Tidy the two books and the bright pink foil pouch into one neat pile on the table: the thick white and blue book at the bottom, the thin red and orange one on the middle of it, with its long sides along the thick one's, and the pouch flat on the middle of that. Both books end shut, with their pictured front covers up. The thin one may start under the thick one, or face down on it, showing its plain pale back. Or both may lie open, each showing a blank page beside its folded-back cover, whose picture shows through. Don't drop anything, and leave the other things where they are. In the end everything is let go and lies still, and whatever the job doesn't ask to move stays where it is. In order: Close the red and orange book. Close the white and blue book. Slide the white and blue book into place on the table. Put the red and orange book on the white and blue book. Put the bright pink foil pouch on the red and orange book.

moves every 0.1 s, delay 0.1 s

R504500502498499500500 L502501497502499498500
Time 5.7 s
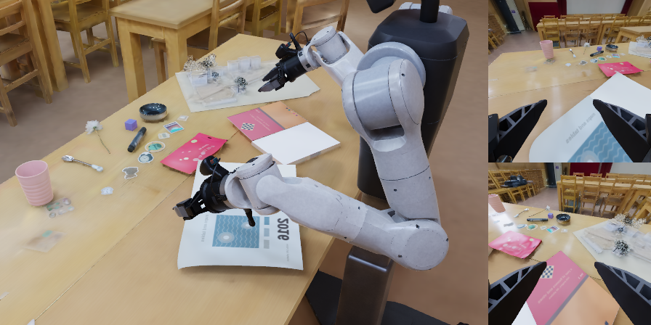C534 R515673613421558516520499598083e613668550 L469674466438557554566500575082e583662424

R507501505496498500500 L503502494504497497500
R515502512492497500492 L506505486508494494500
R521502515488496500492 L509507481511492491500
R525503520486496499489 L510509477511490489500
R526503519486495499492 L511508477512490489500
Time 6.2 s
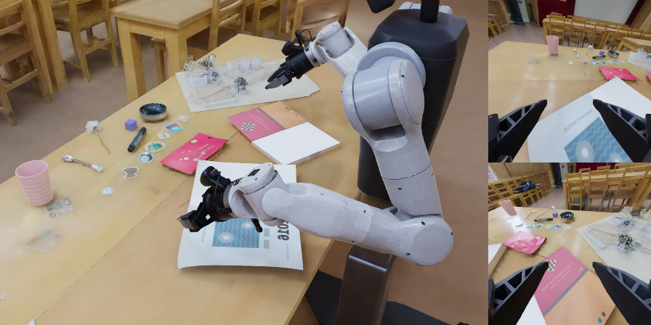C534 R520673615420559505514511598077e615666556 L471675461439556555559486579082e586662427

R526506520486495500489 L511508477513490490500
R526509519486495500493 L511509477513490489500
R526514519485496499490 L511509477512490489500
R524515518486496499493e519479530 L510509477511490489500
R515511512492498500500e519482522 L510510483507493491500e515478466
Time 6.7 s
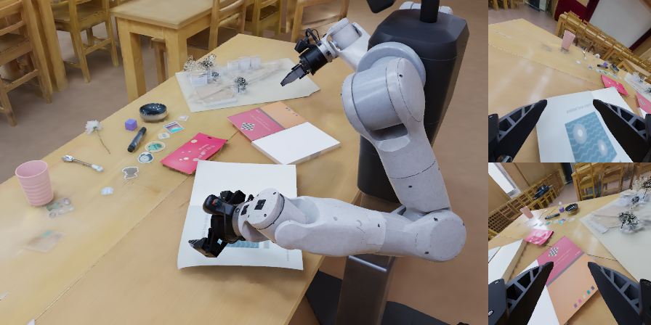C534 R534677624420556478502539592059e621659572 L477678449439554558538456581082e591660426

R515514509494498498492 L509510485506494492500e511485480
R514514507492496499493 L507505488506495494500
R513511509493497499500 L505505487505496495500
R509508507494498499500e508485516 L504504490504496496500
R506505504496499500500e510486513 L503504493502497497500
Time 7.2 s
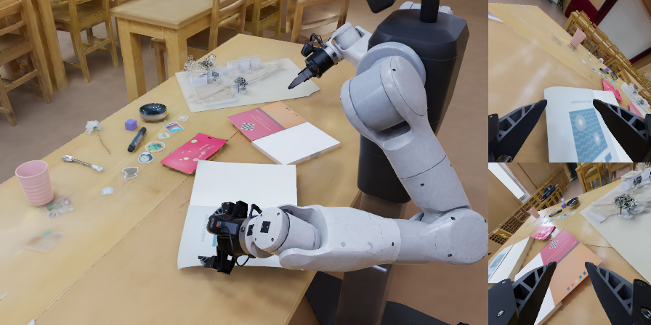C534 R540681629422553467497551586051e626652581 L480681443440554558524443578082e596652416

R508509503497499498500 L503502495503498498500e504491489
R506507502497499499500 L502502494503498498500e504489487
R505504503497499500500 L503504495502499497500
R504503503e507487511 L502503497502499498500
R504503503498499500500e509485512 L502502496501498498500
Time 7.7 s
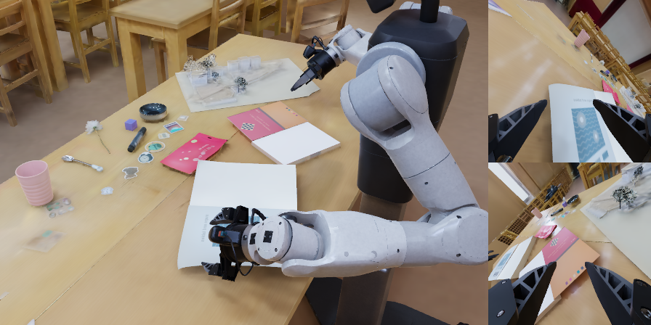C534 R543683630422550463496555583051e627647585 L482682440440554559519438576082e598649412

R507508502498498498500 L502501496502498498500e504487486
R505506501 L500500497e503482480
R502501502499500500495 L502504497
R501501501499500500495e506489508 L502502499501499499500
Re506489507 Le501492492
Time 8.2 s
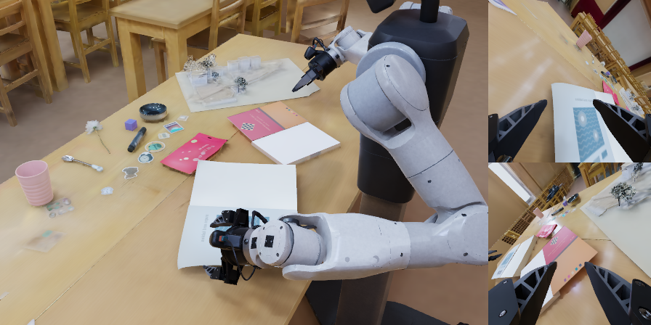C534 R544684631422549460495558582048e629643588 L482683439440554559516436575082e599645408

R504505499 Le500492491
R502503500
hold
hold
hold
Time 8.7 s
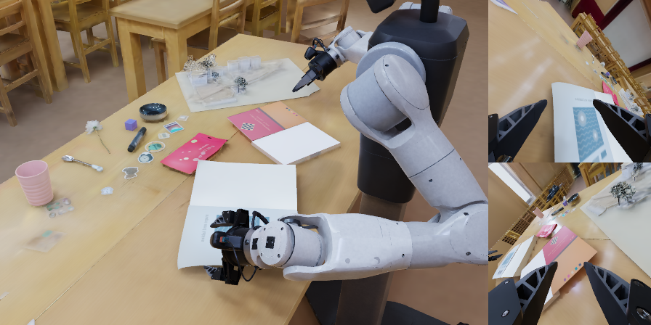C534 R545685631423550460495558581047e631641590 L482683439440554559516436575082e599643407

hold
hold
hold
hold
R499508499 L500506502
R498517498 L500512503
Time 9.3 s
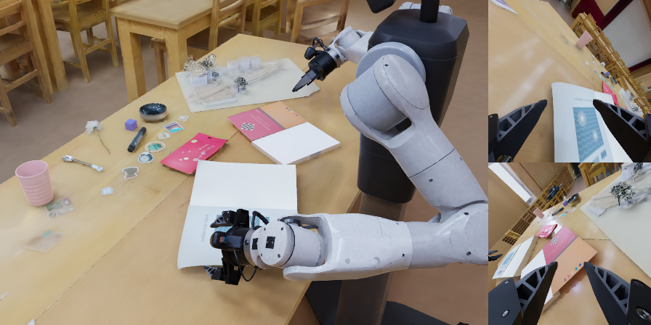C534 R545686632423550460495558582047e630641590 L482683439439554559516436575082e599643406

R494527495 L500520506e497491488
R491532494e488503502 L500526509e496491487
R493524495e492499504 L503522507
R492517493 L502517510
R486513491 L500516516
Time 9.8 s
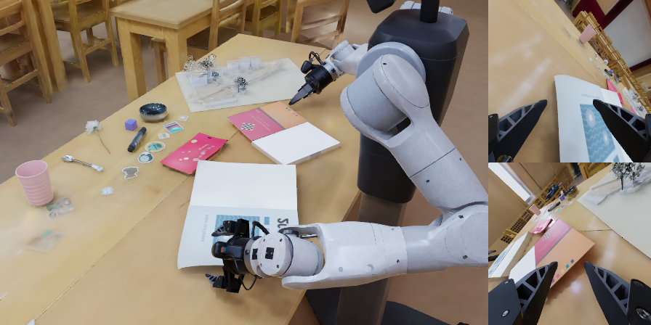C534 R542698629423550460495558582047e627643590 L483693442440554559515436575082e598641403

R483507488 L500508519499500500500e497502500
R483499488 L500499519498501500500e498500499
R488486489502497501500 L499487516497502500500
R494478490504495503500e512492503 L498480512495502499500
R500472492507493505500e517488504 L496473510493502499500
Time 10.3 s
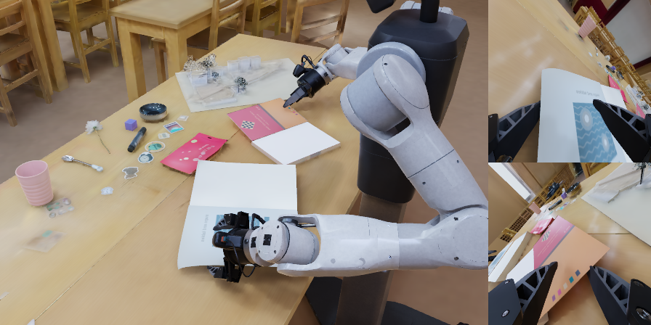C534 R535697624423550459493556582047e626644588 L483694450441558557515439578082e596643403

R506474489509490504500 L495468512492503499500e487496487
R508474488511489506500 L493463516488504499500e477499484
R508475487513488508500 L494463519485505498500
R509481485512489507500 L492463524486504499500
R510484485511491506500 L492467525486504499500e442497477
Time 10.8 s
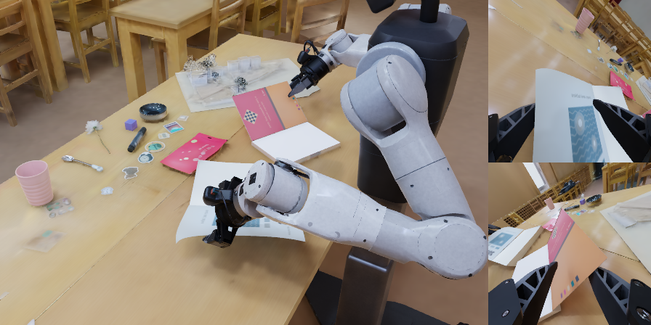C534 R538684619426550455472538588047e635639589 L480679456447572545516456588082e585644399

R509488488508493505500e518488499 L494473523489504499500e440479466
R509489488508493505500e518487499 L496478523489504499500
R510491485510492505500 L496479526488503498500
R509492485509493505500 L496478525489503498500e420452484
R510493485509494506500 L496481526491502498500e420428489
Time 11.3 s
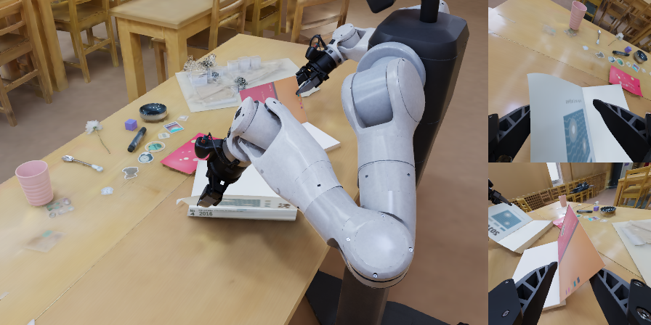C534 R542678612427550454457519588047e644635587 L478666469453582531519475595082e551635389

R511494484510494506500 L496483527491501498500
R511495483509494506500e517493490 L495483526491502499500
R511496483509493506500e517493491 L494483530490501499500e442507543
R512499482509493505500 L496483542490502498500e433477548
R511499483509494506500 L495483542489502498500e433450550
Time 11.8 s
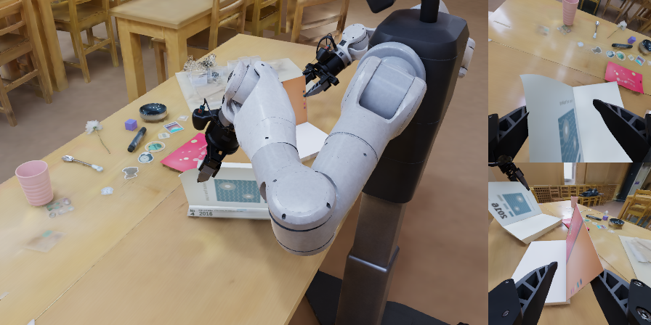C534 R548676604427550454446498584047e652633581 L478661482458588522520485597082e521618395

R511501483510493506500 L494485543486502499500e434435558
R512503482510493506500 L492487544484502499500e439428567
R511503483508494506500 L489488539483502500500e450430566
R512507482510493507500e514496485 L486492533482505502500e462439565
R513510479513491508500e515496482 L485497528483508503500e476455558
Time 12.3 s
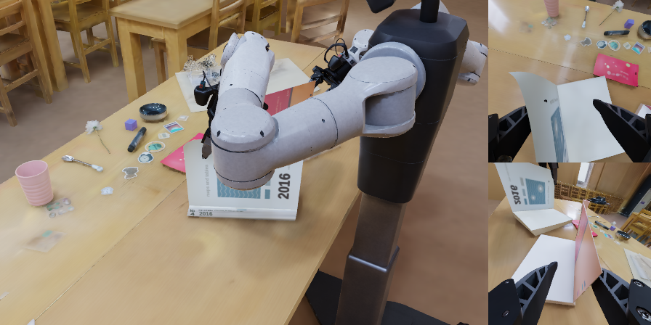C534 R553677595427550453437477574047e658635572 L479659501465593510526499597082e500603417

R515515477514490508500 L491506521487511502500
R513517480514491509500 L496512517488514500500
R511520482512492508500 L498517520488515499500
R510521483511492507500 L499522524489514499500e496489540
R508519487507494505500 L499525524491511499500e498488541
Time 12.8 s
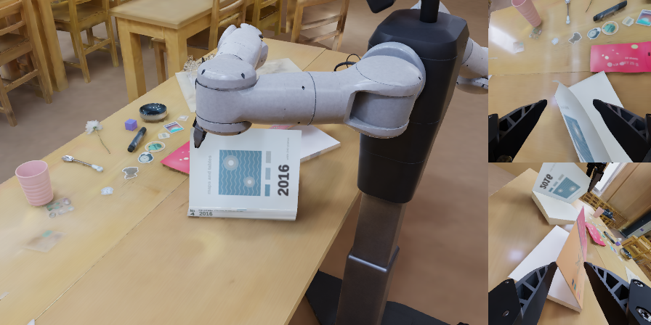C534 R560686585427550454432450553047e663636562 L477665513464593496548522585082e493593440

R505517490504497503500 L497523523493509500500
R504514494503498502500 L498521520494507499500
R505511497502499502500 L499524518494507499500
R507510500 L498527519494508499500e505498535
R506508500501500501500 L500522515495507499500e506492531
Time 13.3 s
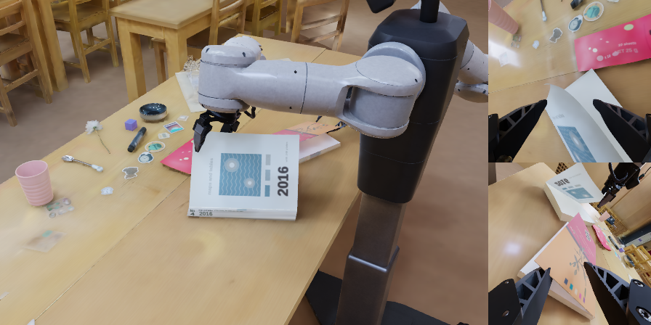C534 R563694582427550453432443545047e663639557 L477677524465593490561531573082e493593458

R510504504 L497520512495506500500
R514502508 L497526514494506499500
R510501508 L500519508496504499500
R511500508 L498512506
R514498509 L496513508499502500500e505501514
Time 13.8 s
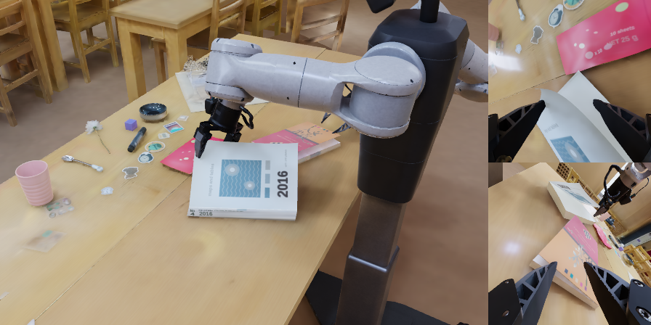C534 R567695584426549454432442545047e664638556 L476688530465593486568535564083e495595470

R515493510 L493510509e505499515
R511488508 L491503508
R509488506 L491499508
R505493503e501500498 L494498505
R503494501e500502497 L496500505
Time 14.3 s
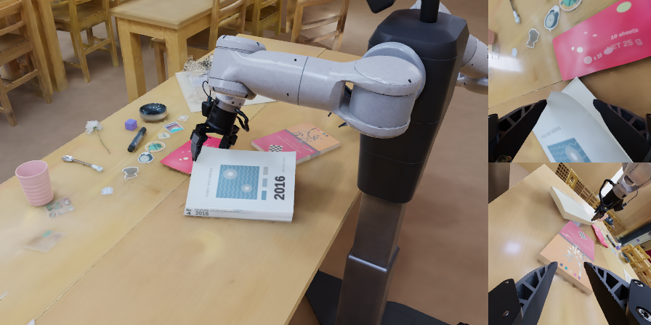C534 R573691587427550454432442545047e666634558 L473691533465593485569536563083e497596475

R501491502 L495500507
R502492502 L495500507
R502495501 L497500506
R501497501 L497500505
L497500505
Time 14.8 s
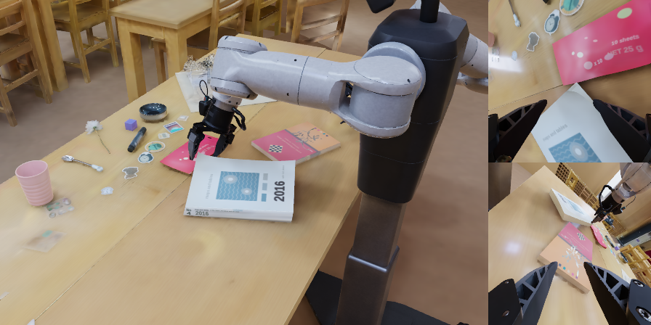C534 R574688588426549454432442545047e667633557 L471692535465593485569536563083e498597477

L497500505
L498500505
L498499504
L499499503
L500499503
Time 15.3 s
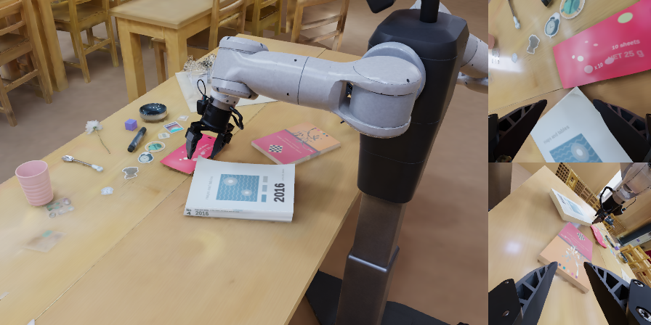C534 R574688588427550454432442545047e667633557 L470692536465593485569536563083e498597478

L501500503
L501500502
hold
L501499502
hold
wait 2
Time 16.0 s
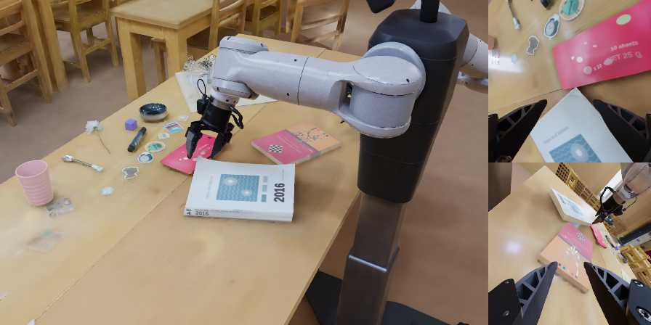C534 R574688588427550454432442545047e667633557 L470692537465593485569536563083e498597478

hold
R499500500498502498500 L500503501
R499499500497504497500 L500506501
R498498500494507495500 L499512500
R497498500491511494500 L498516500
R497498500490512493505 L496515494499500499500
R498497500489513492505 L493511489500501498500
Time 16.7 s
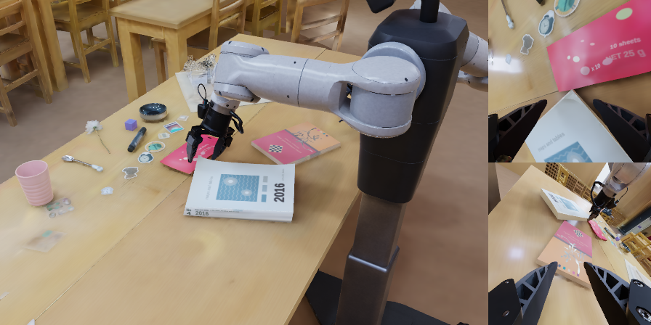C534 R573687588425552458434454560048e668631556 L470696538465593486570536562083e499600479

R497497500489513492507 L490505482
R497498500489513492500 L491503478500501498500
R497497500489513492505 L491502476499502497500
R497497500490513492500 L489502473498501497500
R497497500490513492505 L489502474498501497500
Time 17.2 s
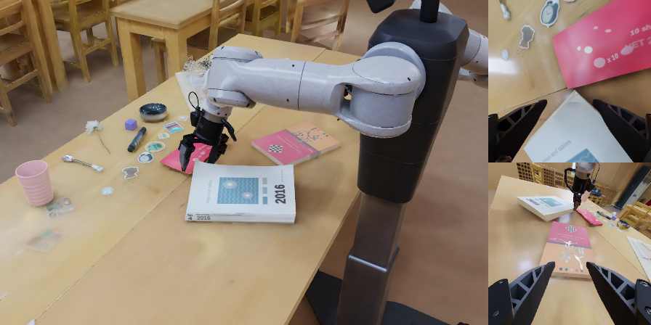C534 R571686589424555465447479582056e670629554 L466698530469594488573531560083e496600471

R497497500489513492500 L489503474499502497500
R497497501490513492505 L489502474499502498500
R497497501490513492500e500503494 L489502473499501498500
R497497500489513492500e499505494 L491502473499501497500
R495496501490513493500 L491502472498501497500e497489484
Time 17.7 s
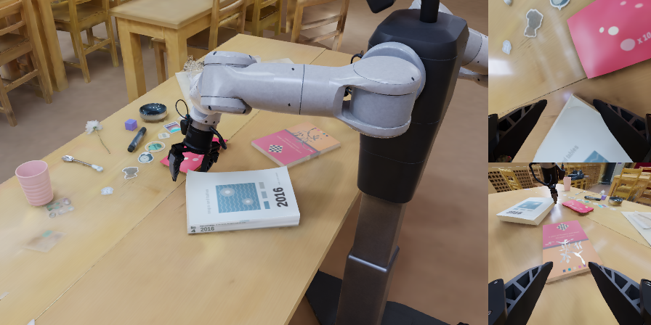C534 R570685589426561471465501594062e671628552 L461699521473596489576528558083e493598462

R495497502490513492505 L493503471498502497500e498488485
R496498501490513492505 L494502469499502498500
R496499501490513492505 L495503468499501497500
R496500501490513493500 L497503470498502496500
R496500501490513493500 L497503470498502497500e500490484
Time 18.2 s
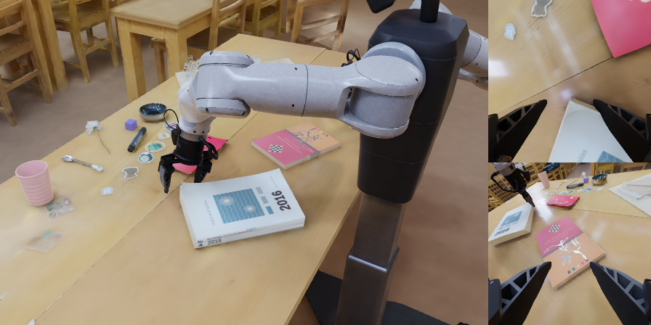C534 R569685589430567477494527596068e670630552 L458699507478597490580523555083e492594451

R496500501489513492500 L497503469499501497500e501487485
R495500500489513492505 L497502469499501497500
R495500500490513492505 L496502469499501497500
R494500500490513493506 L497503469498502497500
R494499500490512494500e511465530 L498503471498502497500e502489489
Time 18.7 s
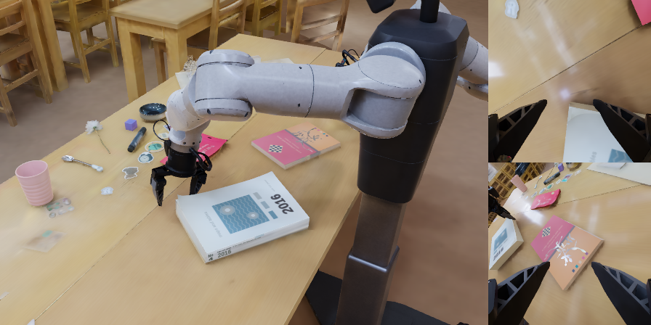C534 R567684590435573479522544587073e667635553 L456699494483598491583519552083e492591443

R502504499493507493500e509469524 L499503480e502486499
R503505499495506493500 L498502482499500498500
R500502501495507494500 L498502482
R499501500495506496500e501486513 L498502479498500498500
R500501500496505496500 L500502484e502488504
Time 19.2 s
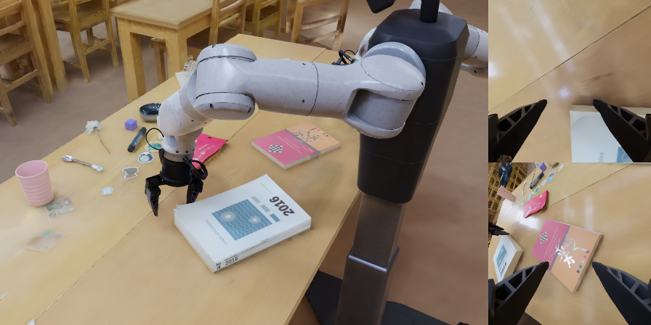C534 R565685589439576479539552576076e670624562 L454700486486599492585516551083e493587439

R501502501498503497500 L500502488e501486509
R499500501497504498505e500489509 L499501489
R499501501496506497505e500484513 L500502489499500499500
R501503502497505496500 L500502489
R500502501496505496500 L500502488e501491506
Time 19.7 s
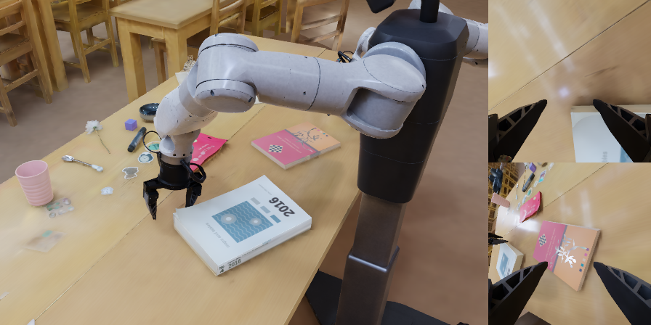C534 R565685589441578479548555568080e669619567 L454700483488599492585515550083e494583440

R500501501496505496500e498483514 L500502489499500499500e501489509
R499501502495507495500e497478518 L499502489
R501503502493510493500 L499502492
R501502502494507495500 L500501494
R501502502497504497500 L500501494e501494509
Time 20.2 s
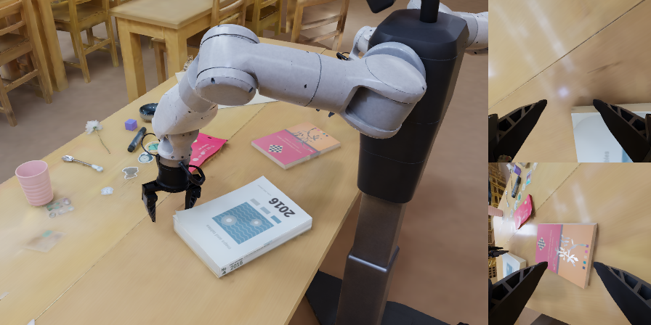C534 R564685589445580477560557555080e668613573 L454700481489599492586514550083e494581442

R501502503 L500502494e501494509
R500501502 L500501494
R500501502 L500501496
R501501502 L501501496
R501501502 L501501497
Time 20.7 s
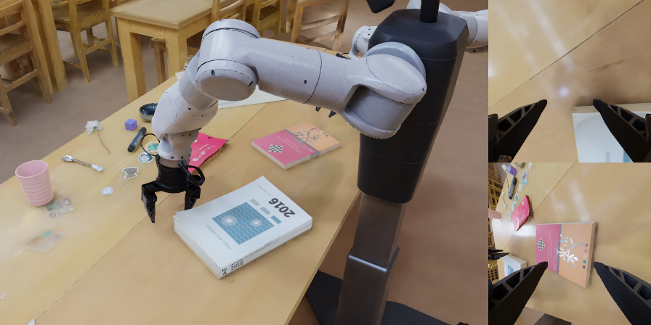C534 R564685589446581477563557553080e668612574 L454700480488599492586514550083e494579444

L501501498
L501501498
L501501498
L501501499
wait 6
L501501495
L501501491
L501501483
L502501478
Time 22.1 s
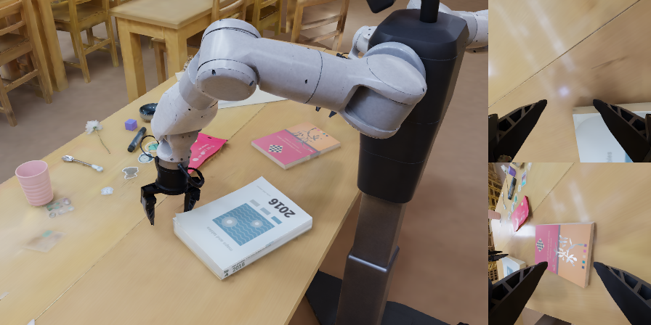C534 R565685590446581477563557553080e668612574 L454700478488599491586514550083e495579442

L502501475e503493489
L502500475e504493489
L502500475
L501499477
L497496488
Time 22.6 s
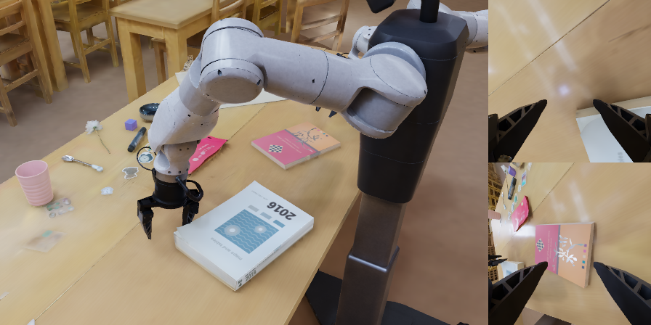C534 R565685590446581477563557553080e668612574 L454700465489599491586515550083e496576436

L493493498500501500500
L492487515502505500500
L494481529504508499500
L500476540507512498500
L506474544509515498500
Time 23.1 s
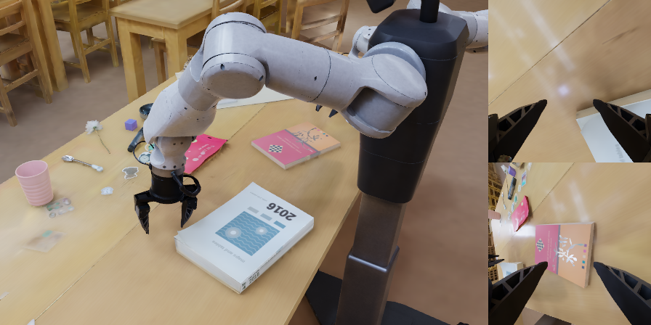C534 R565685590446581477563557553080e668612574 L453695468491599493590511542083e497573436

L511476542509515498500
L511478538508514498500
L509482531506512498500
L511486532507512498500
L516489536508514498500
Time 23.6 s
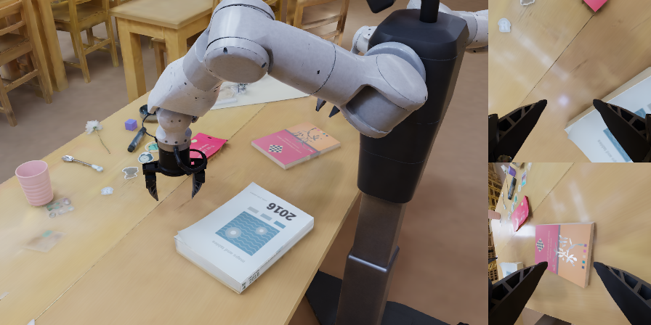C534 R565685590446581477563557553080e668612574 L459686485496600507598503521083e499568438

L514491530506512498500
L516495529506512498500e498504499
L519497532507513498500e497507498
L521499530507511497500
L519498530507512497500
